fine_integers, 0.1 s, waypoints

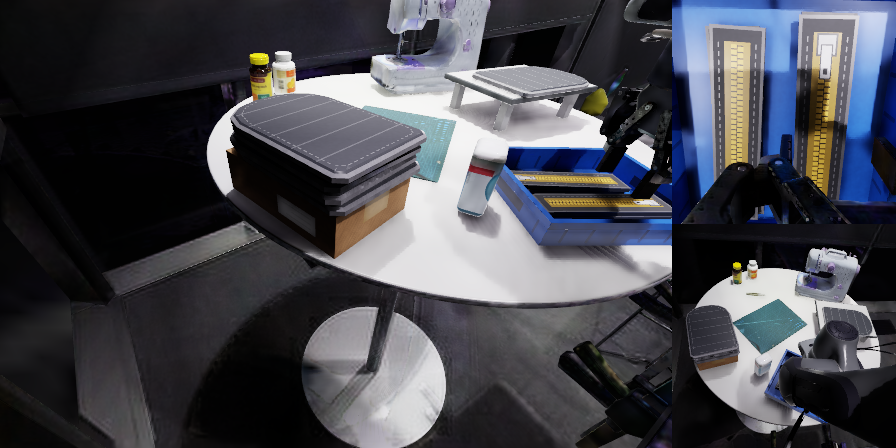R 391 -12 66, 0 0 -100, -87 49 0, 61. Camera 289 508 273, 64 -44 -63, -54 -84 4
39085,-1225,6564,-15816,27094,17,6069

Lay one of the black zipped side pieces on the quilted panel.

39559,-1150,4220,-15740,27203,64,5964
